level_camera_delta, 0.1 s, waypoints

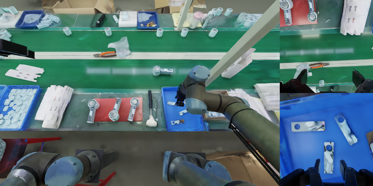R 248 689 271, 0 100 0, -16 0 -99, 42. L -406 286 281, 3 87 49, -100 -1 6, 88. Camera 760, 0 90 43, 100 0 0

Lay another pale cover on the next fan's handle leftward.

R498514500500500500501 L501500499
